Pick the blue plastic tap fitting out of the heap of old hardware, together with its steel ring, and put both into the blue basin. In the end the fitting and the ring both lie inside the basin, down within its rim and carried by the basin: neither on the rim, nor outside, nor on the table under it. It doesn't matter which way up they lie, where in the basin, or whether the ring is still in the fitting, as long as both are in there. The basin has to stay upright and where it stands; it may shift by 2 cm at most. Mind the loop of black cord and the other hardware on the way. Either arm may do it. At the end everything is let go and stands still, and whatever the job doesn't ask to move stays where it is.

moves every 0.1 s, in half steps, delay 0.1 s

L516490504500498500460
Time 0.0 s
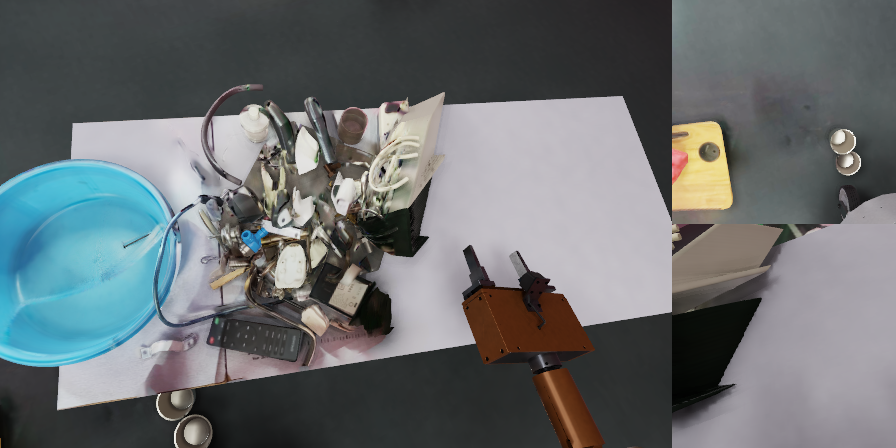C572 R575634277490536593596528500084e589625126 L349635243498596528599498513084e349630171

R496504497 L527476510500496500460
R496504497 L554458518498494498464
L575444524499490496485
L595436531499488494500
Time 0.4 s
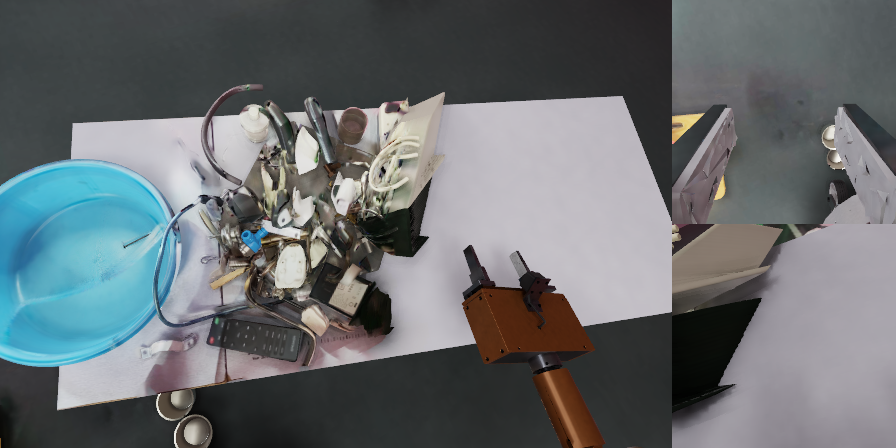C572 R575634277490536593596528500084e589625126 L357630245498597525599498517031e355628178

L603436532499486494500
L612444534497484494500
L616454534497484494500
L620470535495482493500
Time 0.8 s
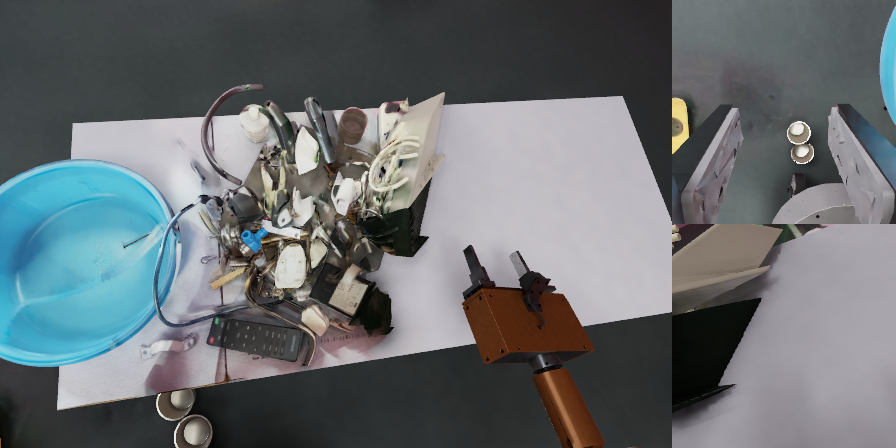C572 R575634277490536593596528500084e589625126 L379619251499597522596494528029e374621194

L620482535495480491500
L622488535495480491500
L622494535493478491500
L624496535493478491500e560464518
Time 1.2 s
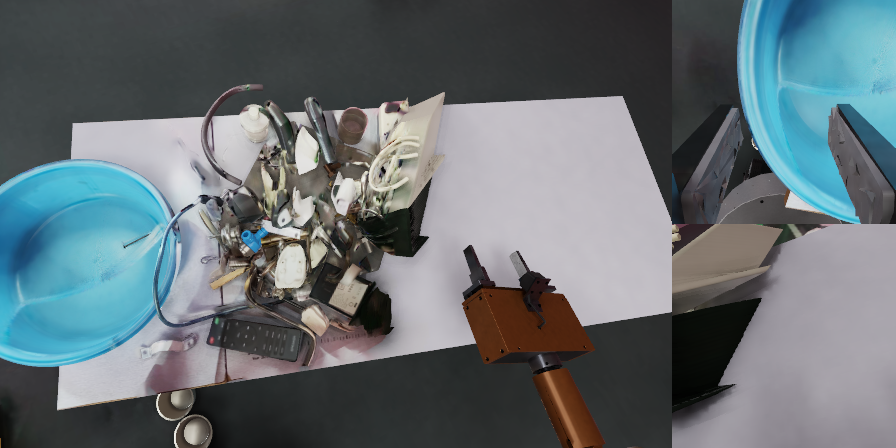C572 R575634277490536593596528500084e589625126 L404616258502599517590491542029e394614199

L623494533493478491500e547464523
L618494534495480491500
L622494535495480491500
L625496533495480491500
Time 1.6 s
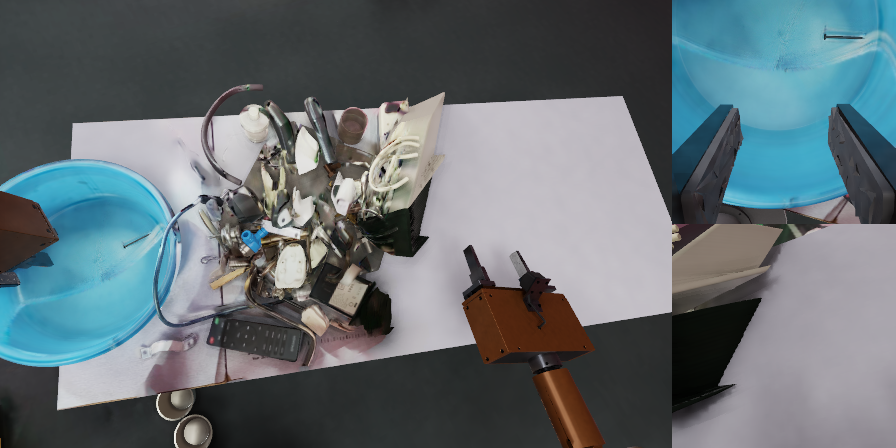C572 R575634277490536593596528500084e589625126 L431616265505599512581489557029e406606203

L622494535495482493500e519450539
L620494537495486493500e505444549
L618494538497486494500
L616504536499488496500
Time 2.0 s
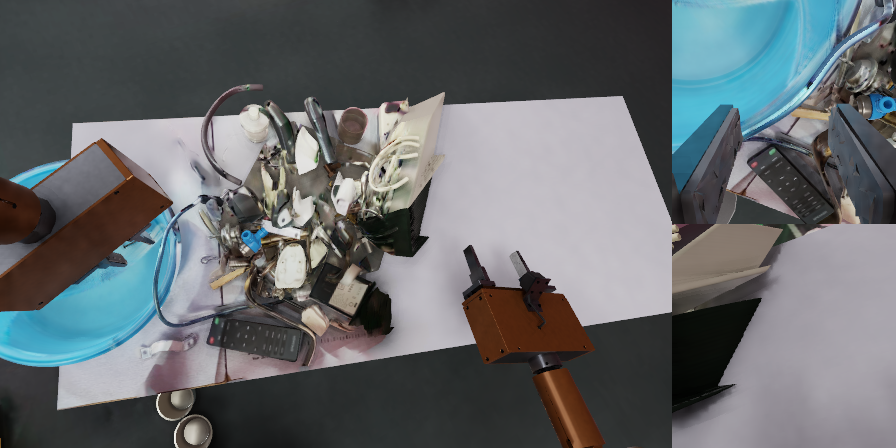C572 R575634277490536593596528500084e589625126 L457617271509599508572488568029e413595210

L614512536499490496500
L589536530498494498500
L565556525
L538560515
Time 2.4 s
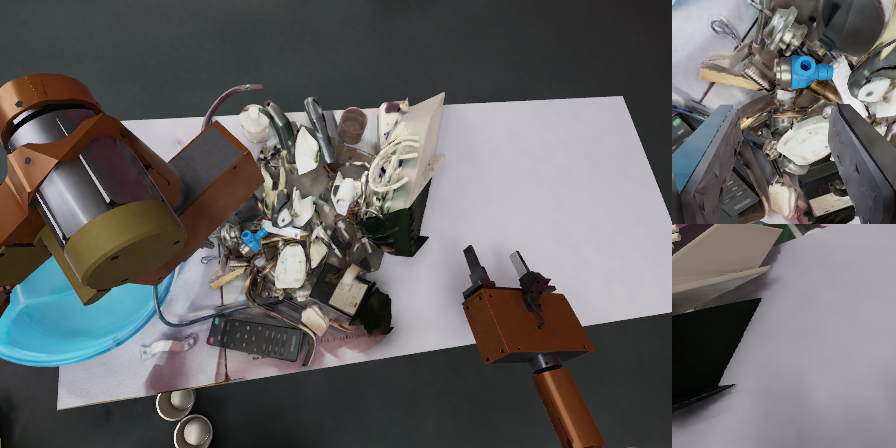C572 R575634277490536593596528500084e589625126 L478623278511599507568487572029e416584217

L519554511
L509540507
L503528505e483500510
L501512504e483498510
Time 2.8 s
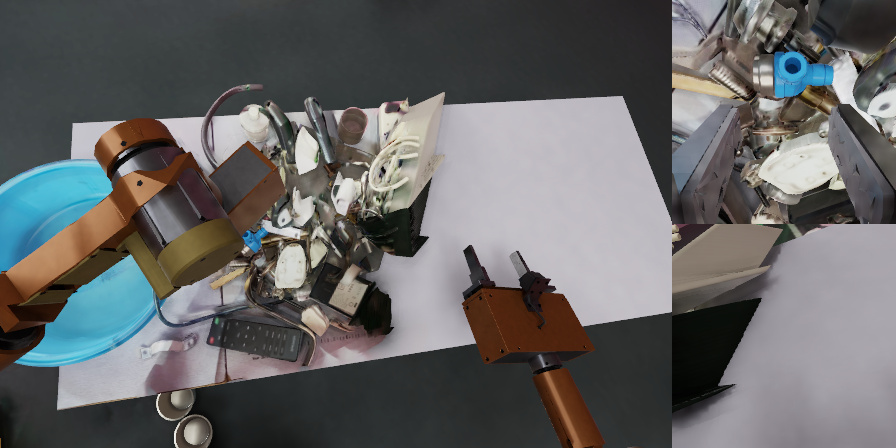C572 R575634277490536593596528500084e589625126 L483633279511599507568488573029e417582217

L497500506
L499496504
L501496504
L501496504
L499496504
L502496502
L502496502
L499496504
L499496504
L499498504
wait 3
L501510510
L502522518
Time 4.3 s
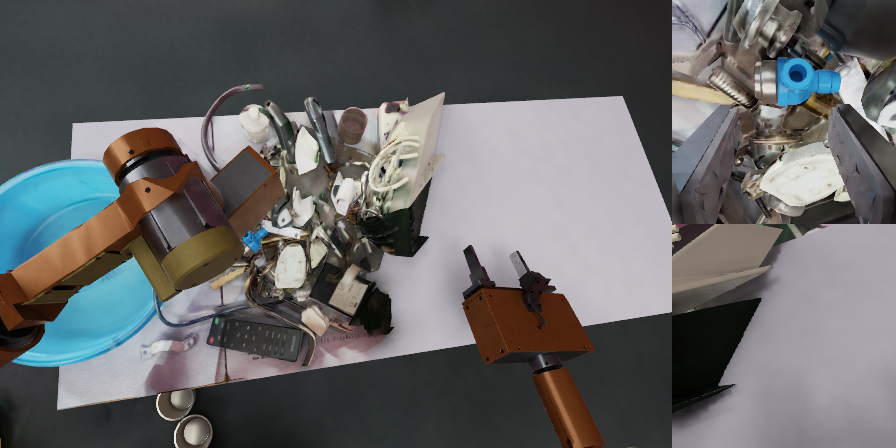C572 R575634277490536593596528500084e589625126 L482635279510599507568488573029e415582218

L502530514502498498500
L503534510e487500506
L503526506e486494510
L499520506
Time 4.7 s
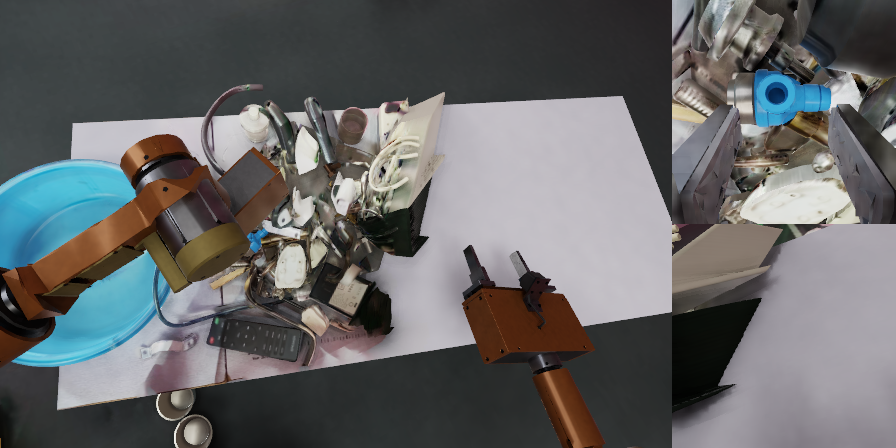C572 R575634277490536593596528500084e589625126 L483641282512599508567486573029e415582218

L502516502
L502514502
L500508500e491496507
L500502500e491496507
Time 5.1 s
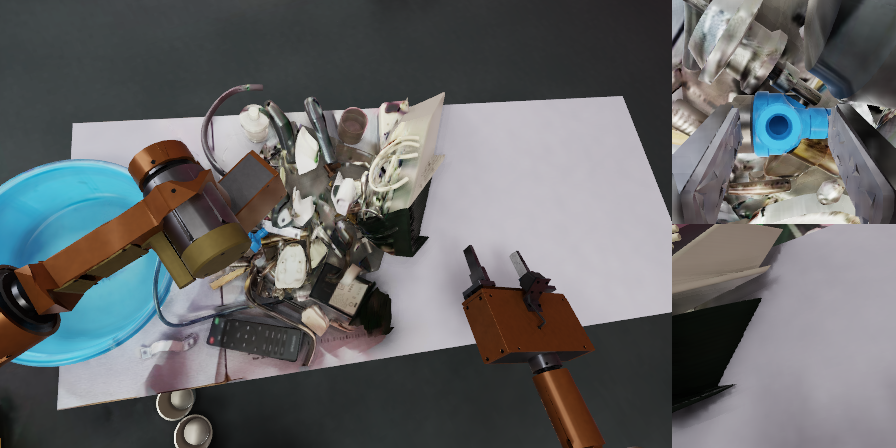C572 R575634277490536593596528500084e589625126 L483645282511599508567486573029e414581219

hold
hold
hold
hold
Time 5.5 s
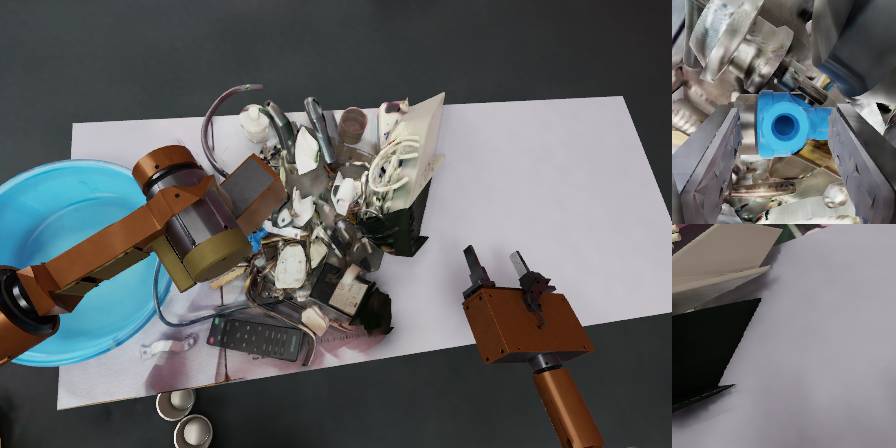C572 R575634277490536593596528500084e589625126 L483645282511599508567487573029e413581219

L500498500500502498495
L500498500500502500495
L500500500500500500492
L500500500500500500492
L500502500500500500492
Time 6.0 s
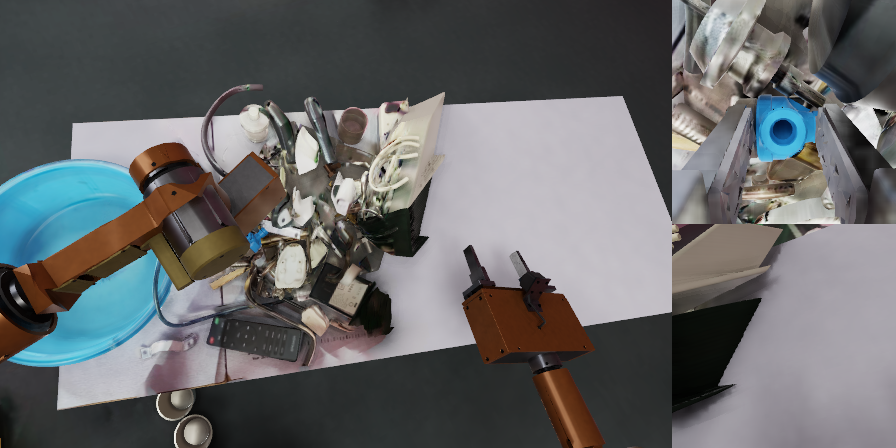C572 R575634277490536593596528500084e589625126 L483645283511599508567486573019e413581220

L500500500500500500492
L500500500500500500494
L500500500500500500494
L502500498500500500495
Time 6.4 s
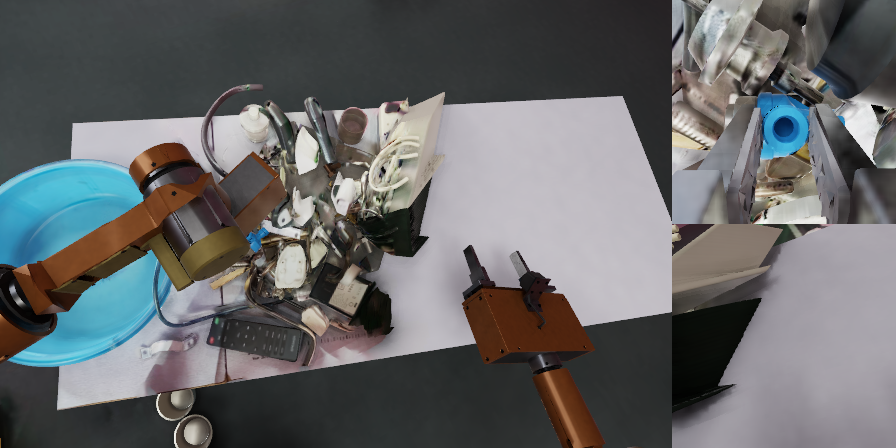C572 R575634277490536593596528500084e589625126 L483645283511599508567486573014e413581220

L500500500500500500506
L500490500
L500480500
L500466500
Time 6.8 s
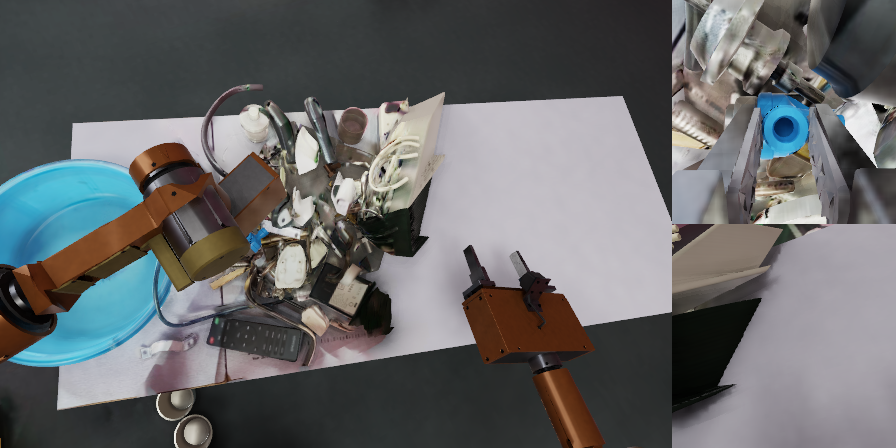C572 R575634277490536593596528500084e589625126 L483644283511599508568486572014e413581220

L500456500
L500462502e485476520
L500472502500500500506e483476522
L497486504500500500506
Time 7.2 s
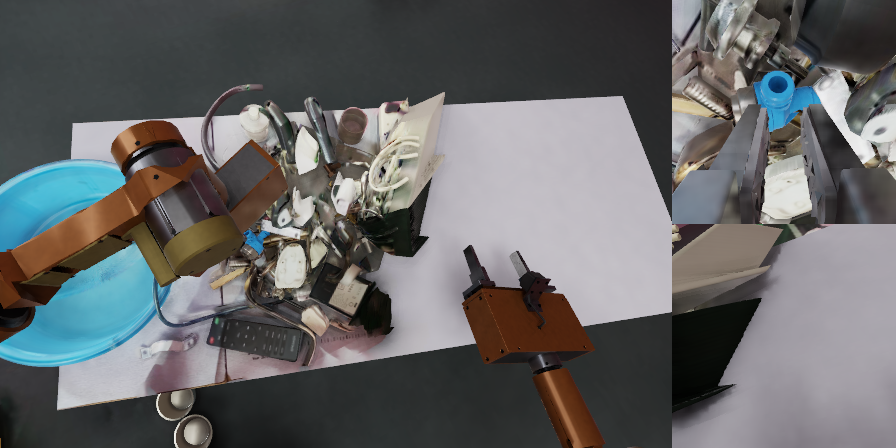C572 R575634277490536593596528500084e589625126 L483636282512599508567486573010e412578222

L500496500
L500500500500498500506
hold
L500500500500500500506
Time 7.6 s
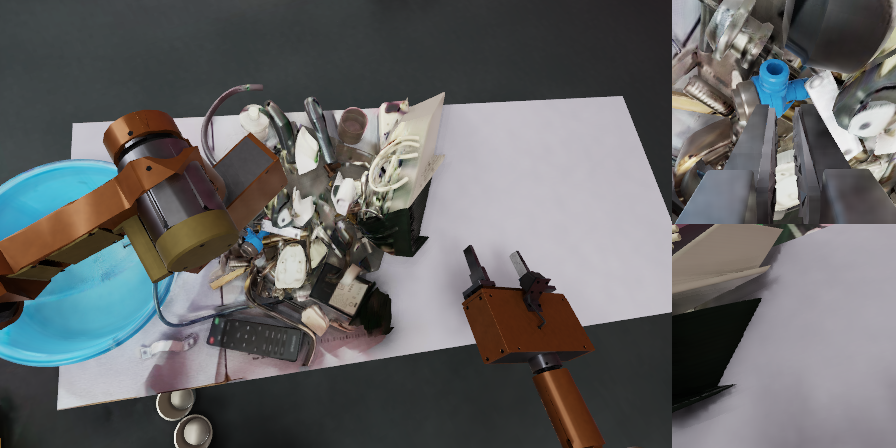C572 R575634277490536593596528500084e589625126 L483635283512599508567486573004e411576224

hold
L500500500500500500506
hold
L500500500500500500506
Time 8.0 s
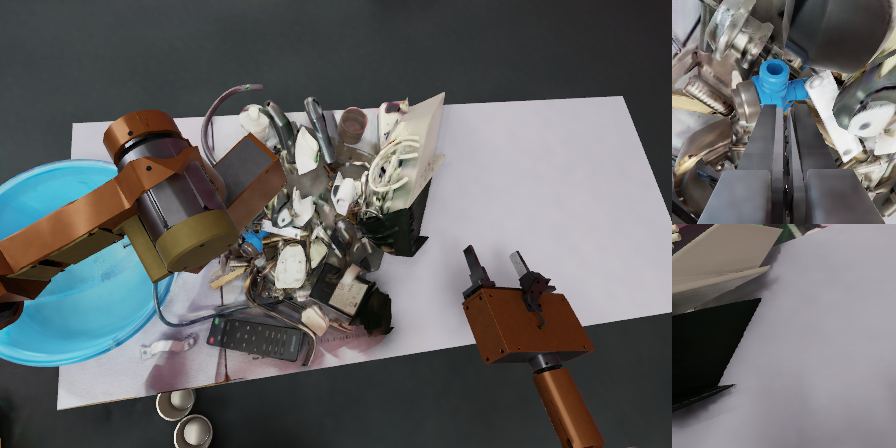C572 R575634277490536593596528500084e589625126 L483635283512599508567486573000e411576224

hold
L499510496492496501540
L495522493486492502540
L497526495479488503524
L501524494475486503500
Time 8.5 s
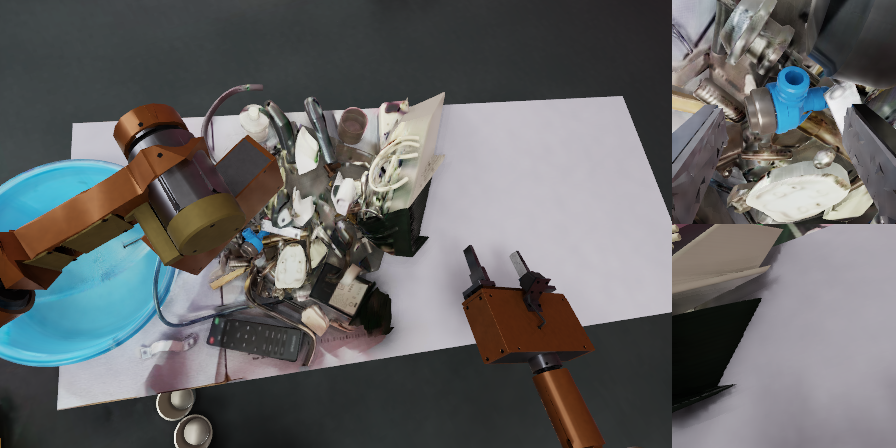C572 R575634277490536593596528500084e589625126 L482639282510599501564493576040e414573223

L505516495486490502500
L504512499496496501500
L500508502
hold
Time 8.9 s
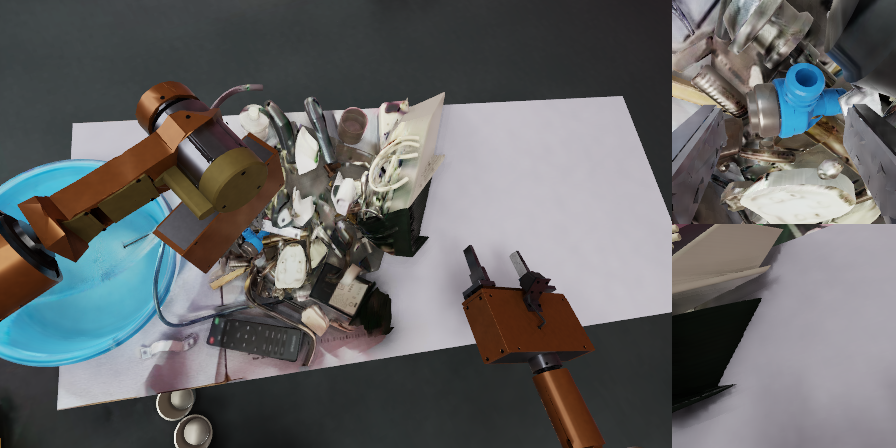C572 R575634277490536593596528500084e589625126 L483642281510599492559500580040e421565222

hold
hold
hold
hold
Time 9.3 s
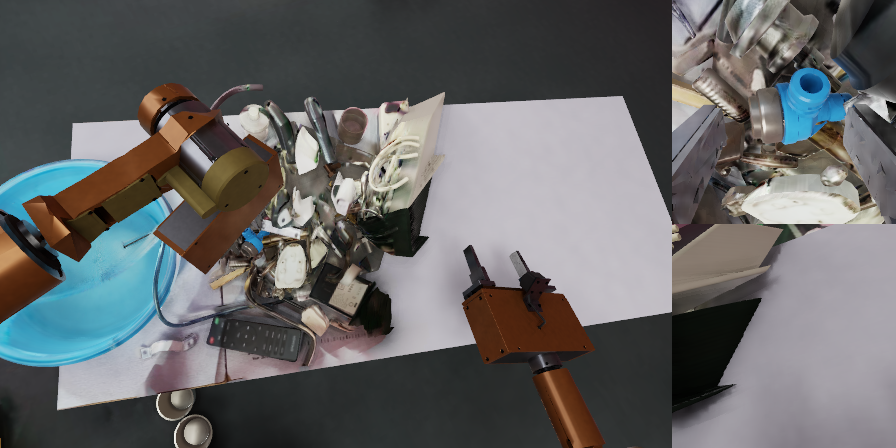C572 R575634277490536593596528500084e589625126 L482642281510599492559501580040e422564222

hold
L502508498
L502516498
L500516498
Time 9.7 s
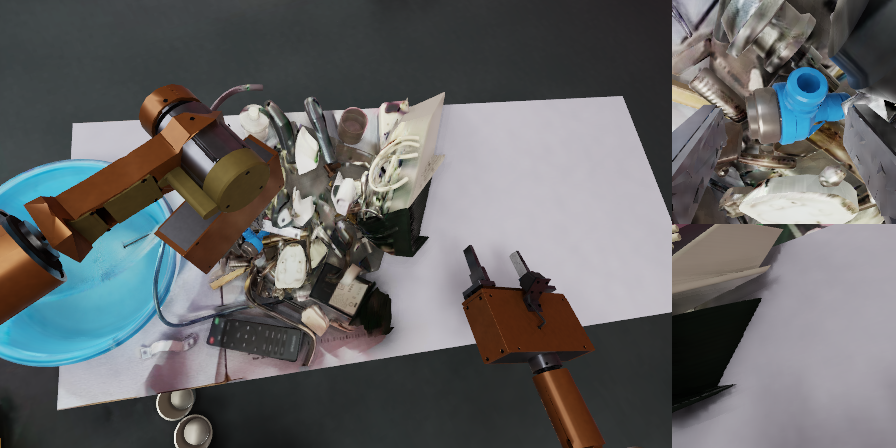C572 R575634277490536593596528500084e589625126 L483643281510599493559500580040e422564222

L500514500
L502512500
L502510500
L500508500
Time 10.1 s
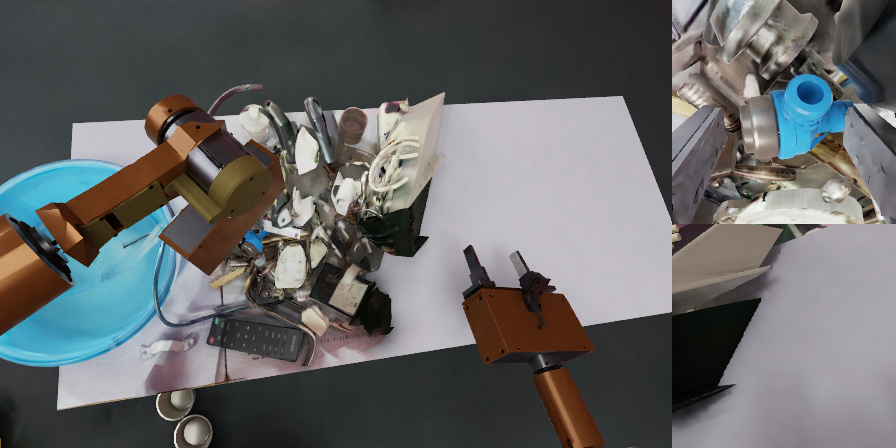C572 R575634277490536593596528500084e589625126 L483645281510599493559500580040e423563221

L500508500
L502504500
hold
hold
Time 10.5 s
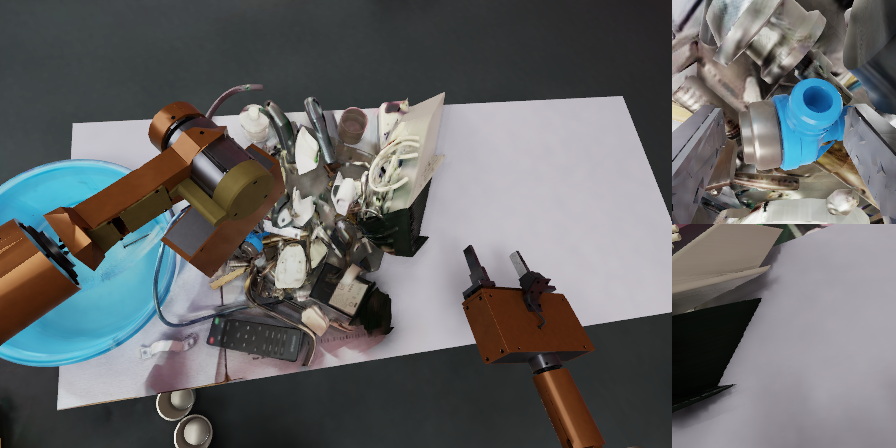C572 R575634277490536593596528500084e589625126 L483647281510599493559500580040e424563221

hold
hold
L500502500
L498504500
hold
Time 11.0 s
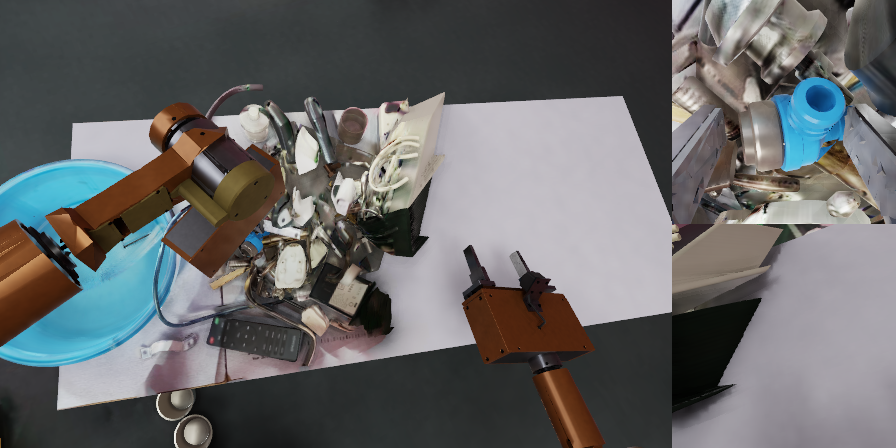C572 R575634277490536593596528500084e589625126 L483647281510599493559500580040e424563221

hold
hold
hold
L502500502500500500495
L500500502500500500495
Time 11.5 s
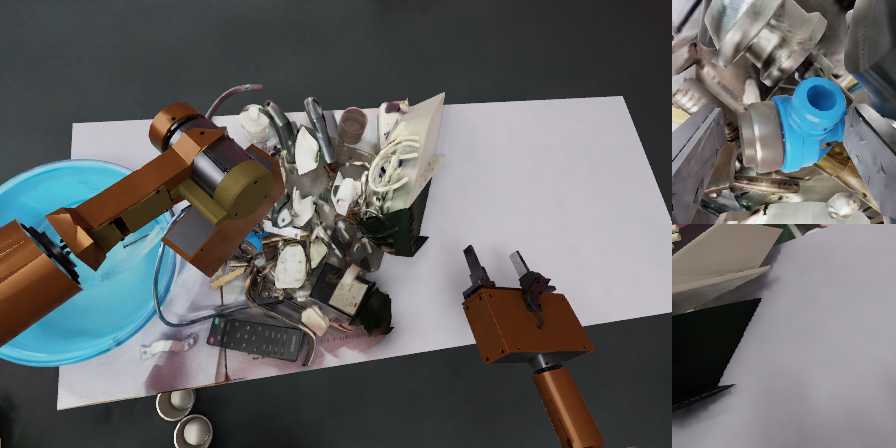C572 R575634277490536593596528500084e589625126 L483647281510599493559500580039e424563221

L500500500500500500492
L500500500500500500492
L500500500500500500492
L500500500500500500492
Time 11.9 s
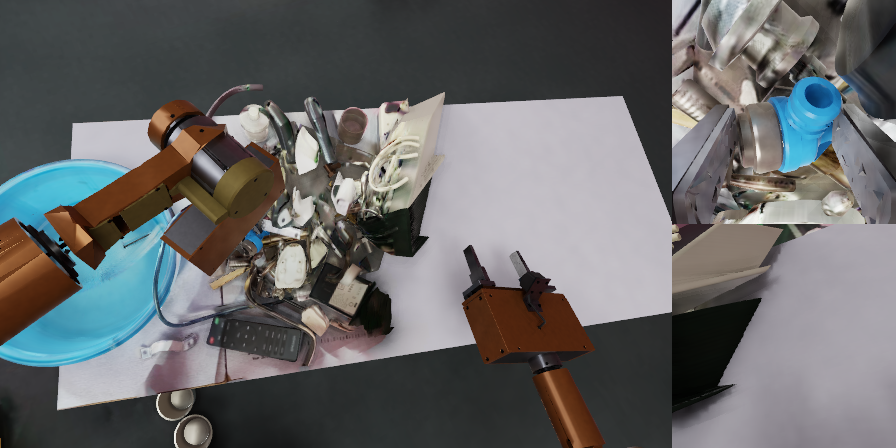C572 R575634277490536593596528500084e589625126 L483647281510599493559499580032e425562221

L500500500500500500495
L500500498500500500495
L500500500500500500506
hold
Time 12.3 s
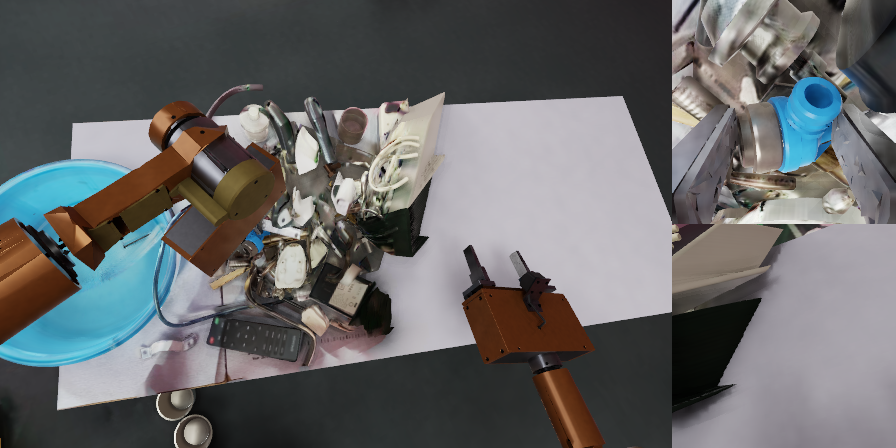C572 R575634277490536593596528500084e589625126 L483647281510599493559499580032e424563221

L498498498
L497498494
L493498493
L493498491
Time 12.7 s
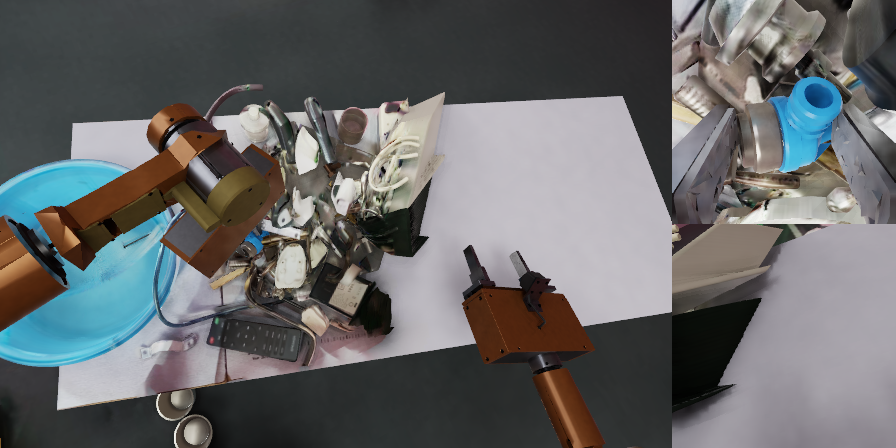C572 R575634277490536593596528500084e589625126 L483647281510599493560499580032e420563224

L495494491
L497492494
L497484495
L498478498
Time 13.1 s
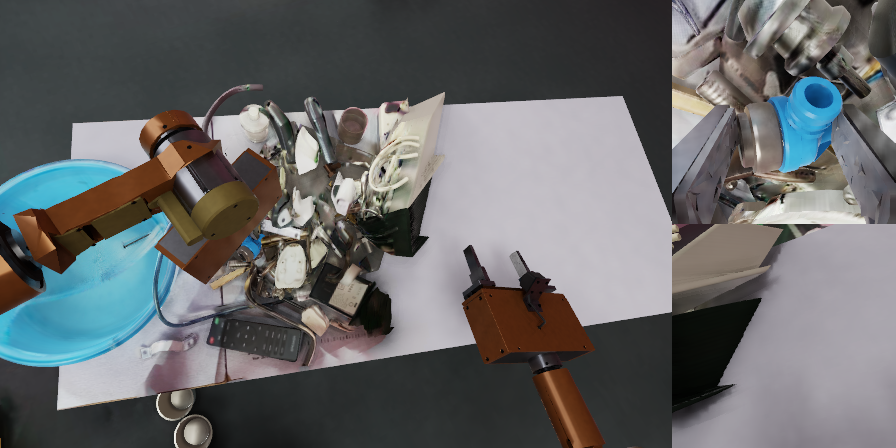C572 R575634277490536593596528500084e589625126 L482646278510599493560500580032e414564227

L498468502
L500460502e486470516
L500464502e486470516
L497470504
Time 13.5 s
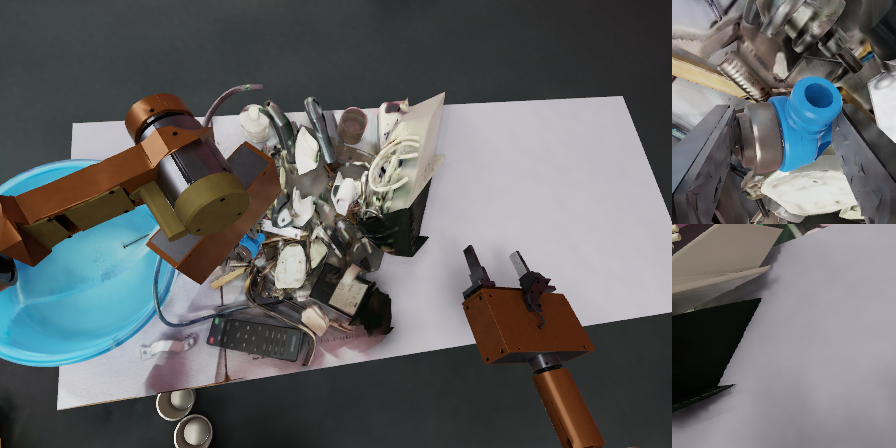C572 R575634277490536593596528500084e589625126 L482639278510599492560500580032e411561229

L500484502
L500496500
hold
hold
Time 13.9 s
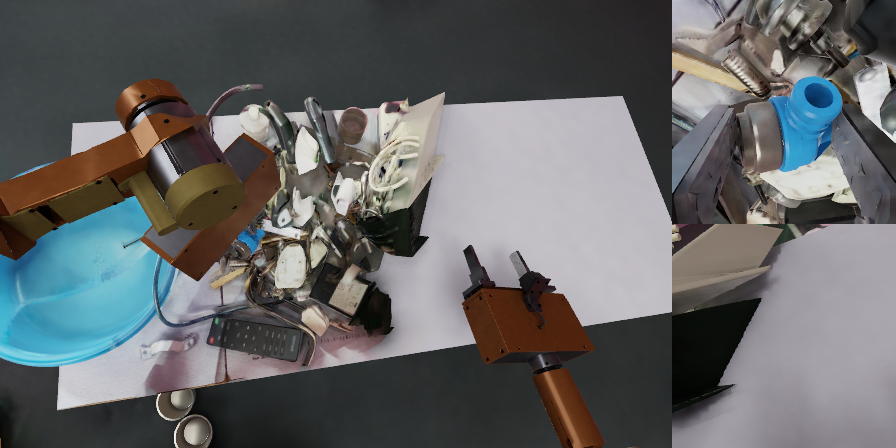C572 R575634277490536593596528500084e589625126 L482636278510599493560500580032e409558231

L500480500
L498460500
L486426500
L476400497
L448392495
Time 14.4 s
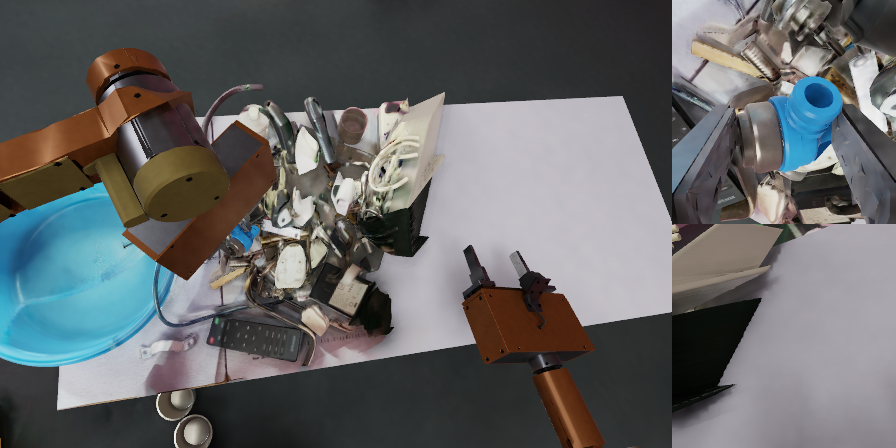C572 R575634277490536593596528500084e589625126 L480626277509599493560500580032e404553234

L427396490
L397422488
L381448484
L373488483e368536508
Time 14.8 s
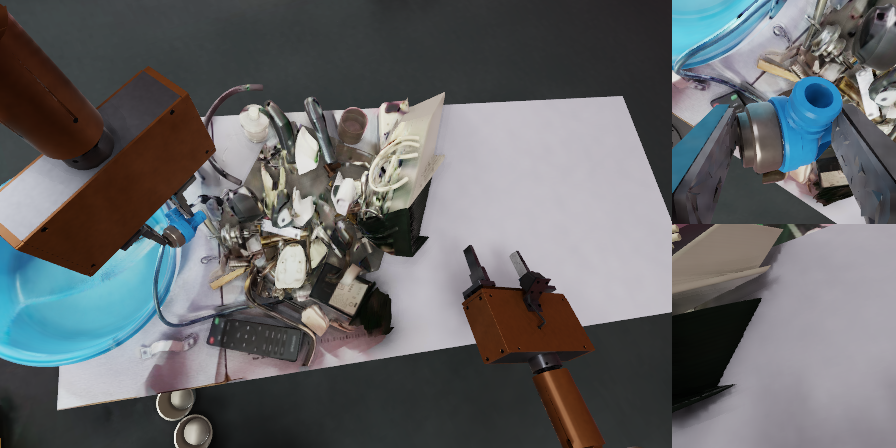C572 R575634277490536593596528500084e589625126 L464606275510599493560500580032e384547240

L371518482e374558495
L384558480
L395580484
L415602486
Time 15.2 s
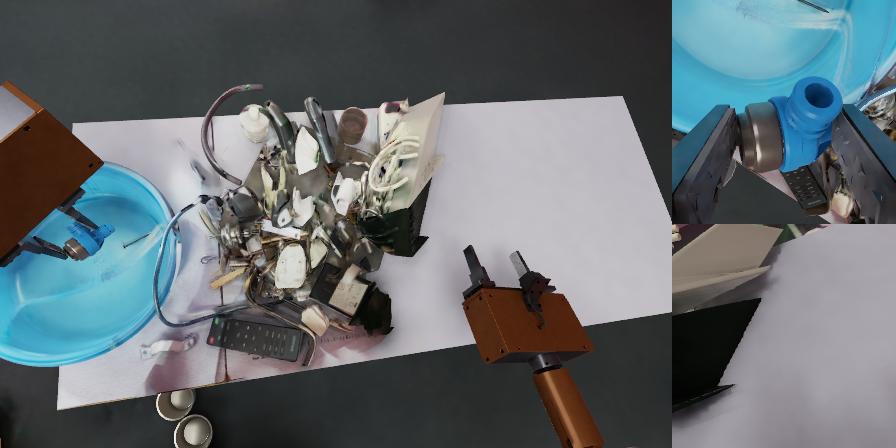C572 R575634277490536593596528500084e589625126 L439612271510599493560499580032e359557239

L431614487
L453612490e462578465
L471604492e480574467
L485584494
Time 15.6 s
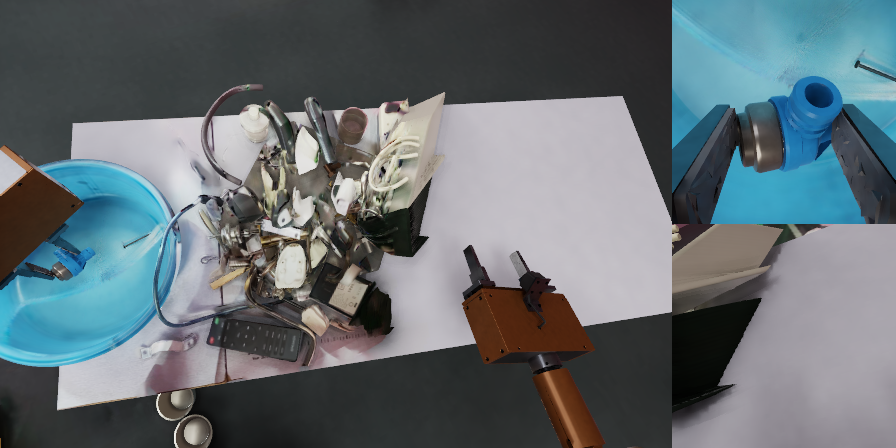C572 R575634277490536593596528500084e589625126 L426635268509599493560500580032e346570233

L493564495
L498544498
L498532498
L500516500
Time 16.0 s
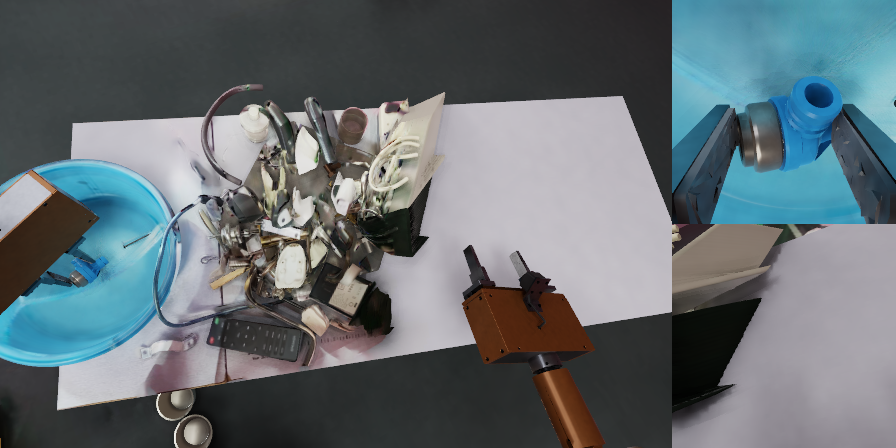C572 R575634277490536593596528500084e589625126 L425646268510599493559500580032e346577230

L500506500
hold
hold
hold
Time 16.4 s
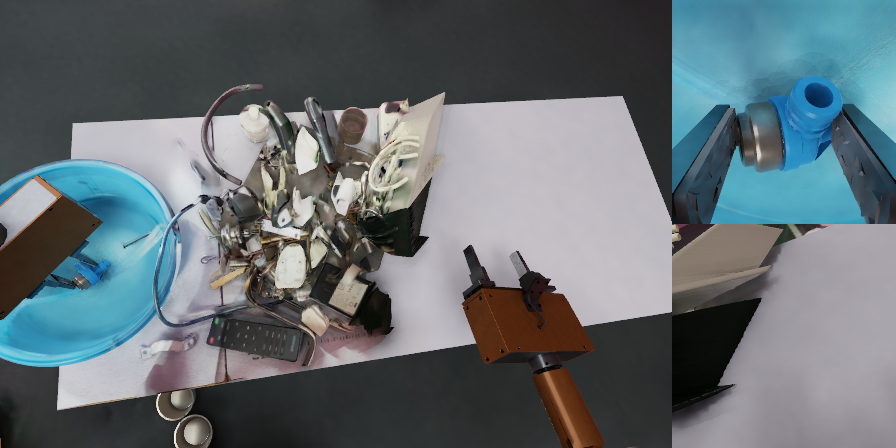C572 R575634277490536593596528500084e589625126 L424648268510599493559500580032e346578229

L500500500500500500517
L500500500500500500517
L500500500500500500506
hold
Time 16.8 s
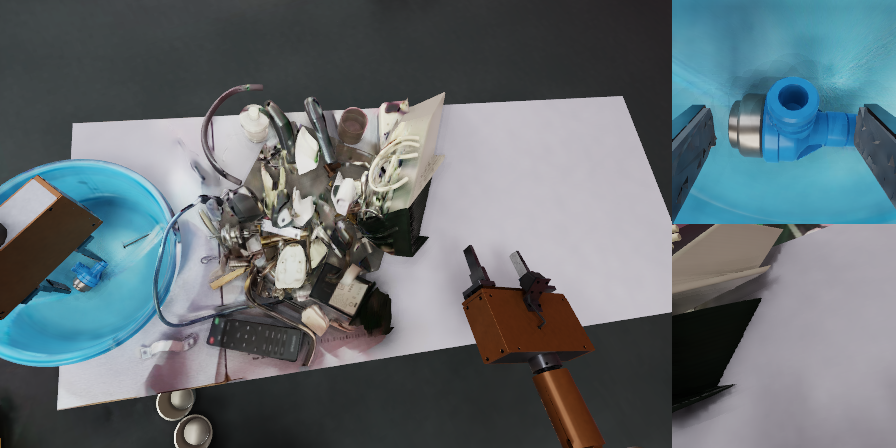C572 R575634277490536593596528500084e589625126 L425648268510599493559500580048e346578229

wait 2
L500486500
L500474500
L498454502
L497440504
